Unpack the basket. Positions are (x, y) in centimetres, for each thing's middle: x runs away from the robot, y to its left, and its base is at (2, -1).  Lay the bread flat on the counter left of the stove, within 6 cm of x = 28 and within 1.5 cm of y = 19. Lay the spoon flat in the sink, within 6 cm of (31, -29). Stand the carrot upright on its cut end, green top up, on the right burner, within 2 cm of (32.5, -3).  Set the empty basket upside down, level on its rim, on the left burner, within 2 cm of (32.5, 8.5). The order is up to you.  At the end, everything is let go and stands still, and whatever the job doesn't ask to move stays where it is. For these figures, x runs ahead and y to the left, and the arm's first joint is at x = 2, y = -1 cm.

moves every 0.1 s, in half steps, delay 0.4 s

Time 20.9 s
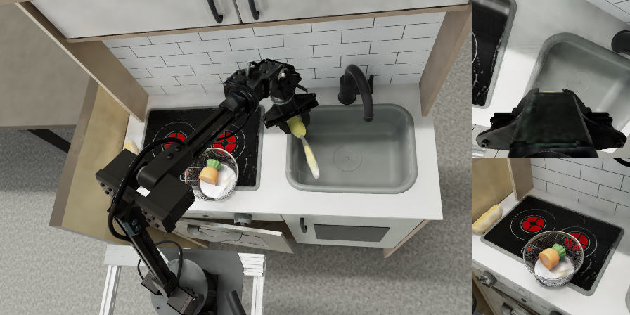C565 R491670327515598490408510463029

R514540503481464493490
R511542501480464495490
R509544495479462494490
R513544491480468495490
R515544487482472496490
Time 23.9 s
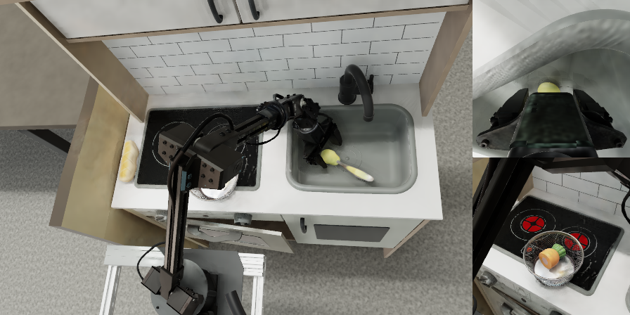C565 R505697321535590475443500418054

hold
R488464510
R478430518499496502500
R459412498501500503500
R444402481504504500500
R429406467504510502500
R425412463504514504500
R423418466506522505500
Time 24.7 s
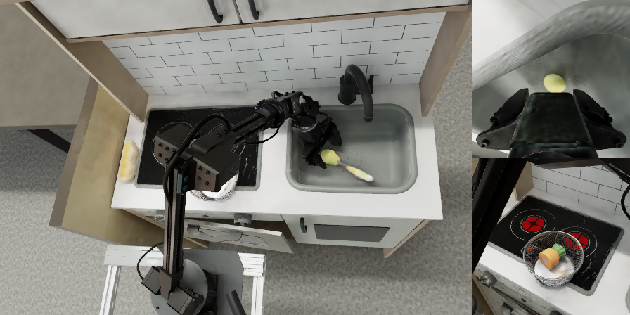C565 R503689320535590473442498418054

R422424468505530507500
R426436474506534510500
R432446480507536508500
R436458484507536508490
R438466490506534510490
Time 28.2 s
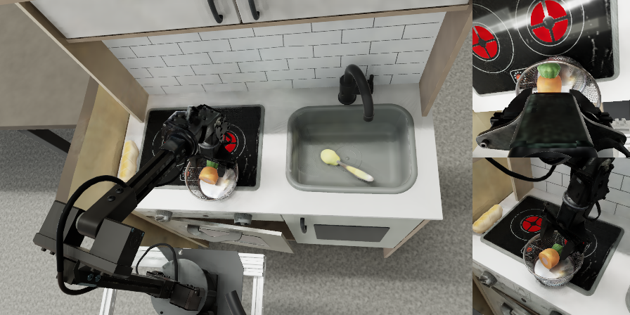C565 R446670311474596486409481536044

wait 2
R497520496499486497500
R495540493499470493500
R493548488498470495500
R491544487497480496500
R493530492498490499500
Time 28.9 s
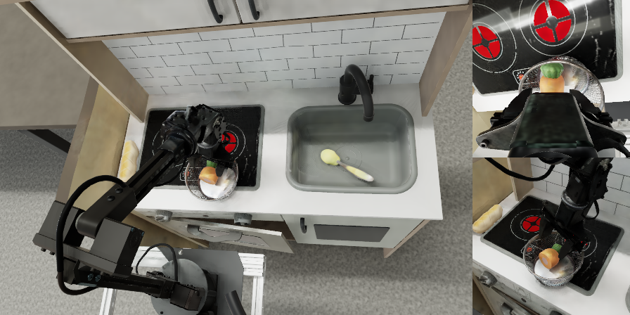C565 R445671312474596487408480535044

R494522495
R497514496
R498510495
R499506497500498500460
R502504496500498500460
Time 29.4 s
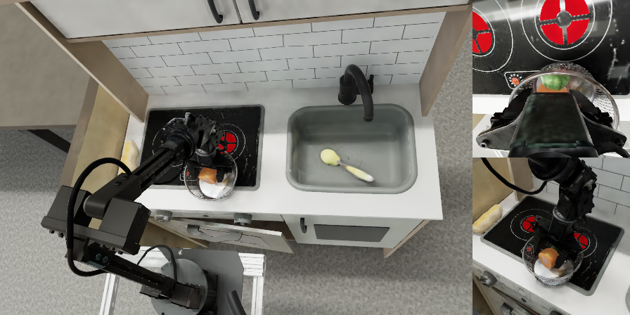C565 R443679310477596483404481522044

R502504496498498499466
R502504496498498499467
R510476498501502498467
R520450501502504496468
R522424500
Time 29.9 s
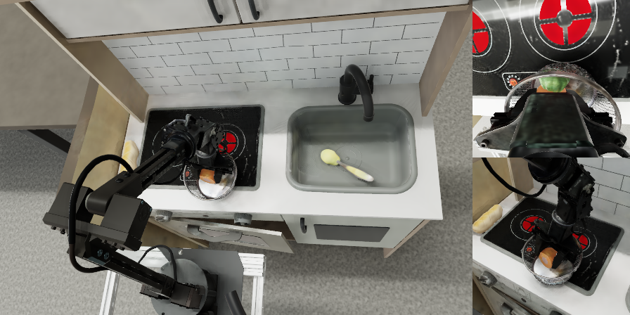C565 R443680310478596482404482522033

R522410504504502496490
R518440504504502497490
R513476506
R508492502
R509494500
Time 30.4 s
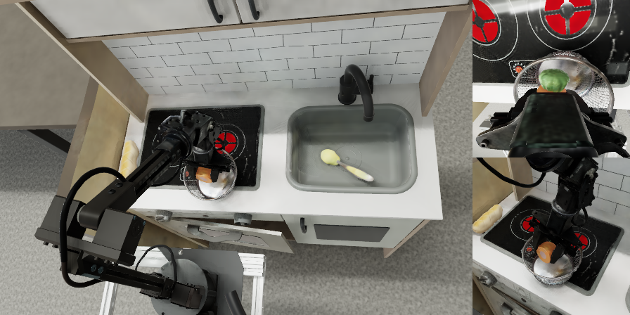C565 R444670309477595480404481521033

R507494499
R508494502
R506496501
hold
hold
hold
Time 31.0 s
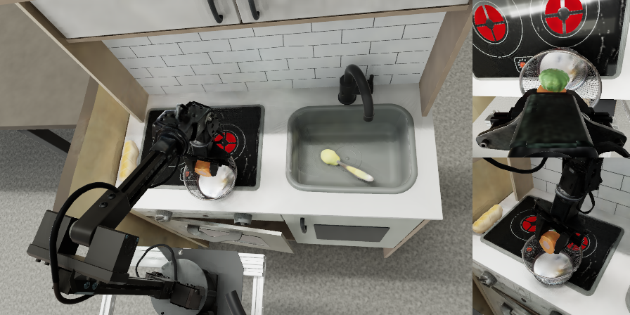C565 R445667309477596481404481521033

hold
R490476515512490508490
R479454530523478516490
R487450540526474520490
R497458543525476521490
R507466544525476521490
R514470545525476521490
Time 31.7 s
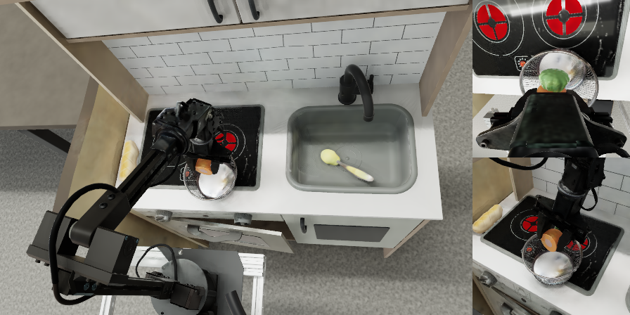C565 R444663312475596485403477512033

R518482545523478520490
R520488546523478520490
R522496542525478521490
R522502542525478521490
R520512537523478520490
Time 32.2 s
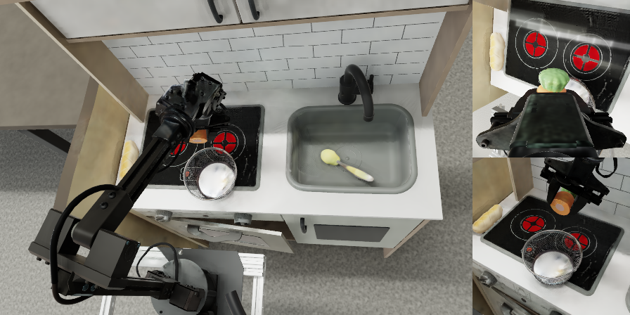C565 R445653321462592500409462484033

R519518534523476520490
R514526525523478520490
R508532520525478521490
R500536509522478522490
R498538504521478521490
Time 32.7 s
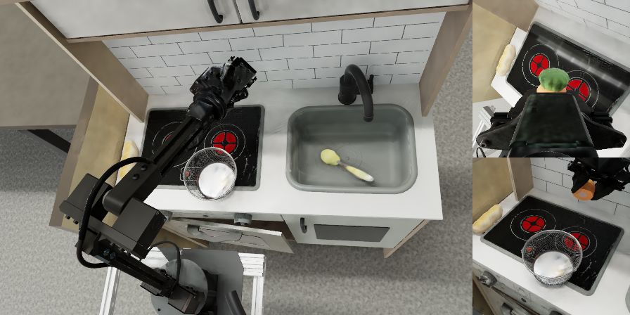C565 R451653332444582510425455452033

R496534498522478522490
R494534495522476522490
R495530497523478520490
R494528499523478520490
R490526497522478522490
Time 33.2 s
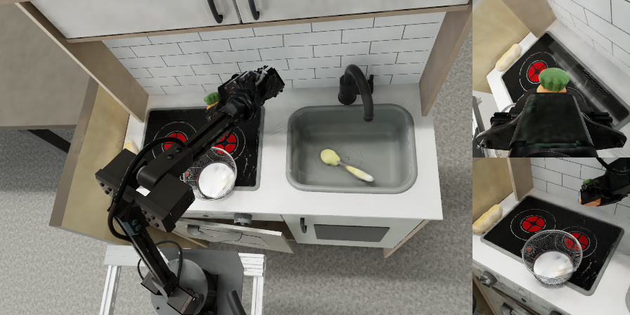C565 R452660334429569513446458427033

R492524494522476522490
R493522496523476520490
R493522496523478520490
R489522495523478520490
R487520496523476520490
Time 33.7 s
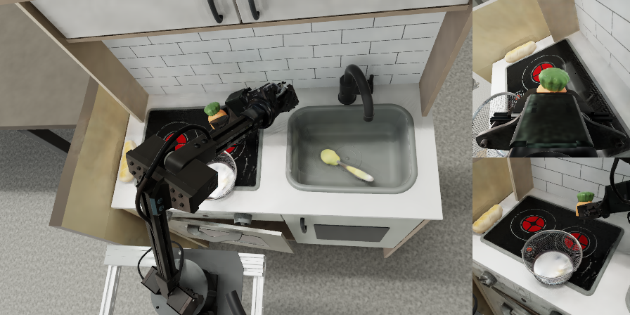C565 R451666332415553508472469409033

R485522495523474520490
R484524492523472520490
R484528492518476518490
R486530493513482513490
R487526494507490508490
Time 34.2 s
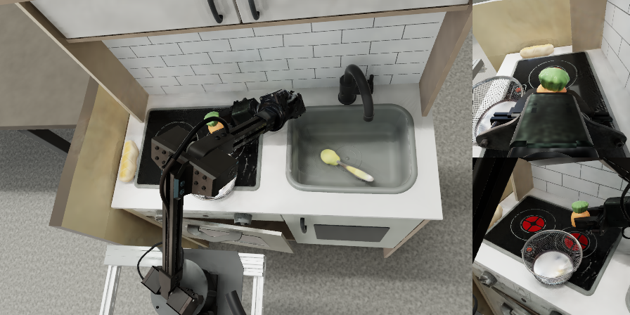C565 R450671330407537498497488401033

R487524496
R488520496
R490516497
R489516499
R492518503
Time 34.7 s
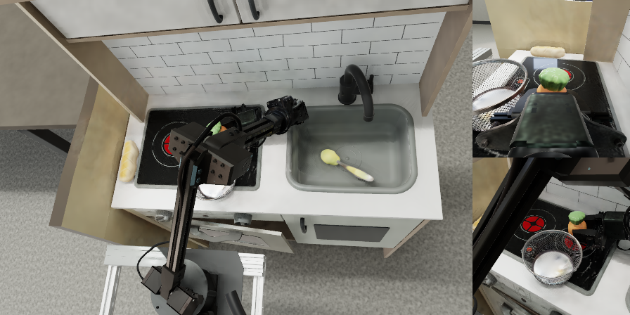C565 R449676328404528493507500400033

R493522501
R492522503501498498490
R492514503501498498519
R495506502501498498519
R493506501501498498516
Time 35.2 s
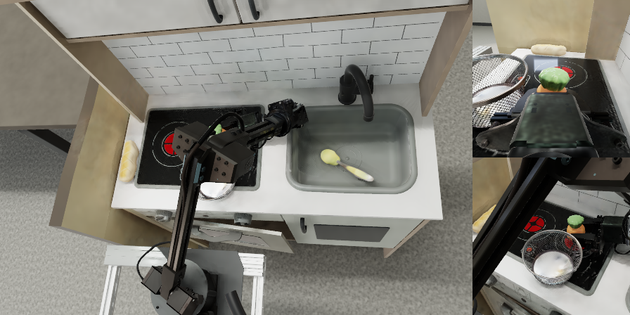C565 R449678328404527493508500400033

R492506503
R492506503
R493506501
R496504500
hold
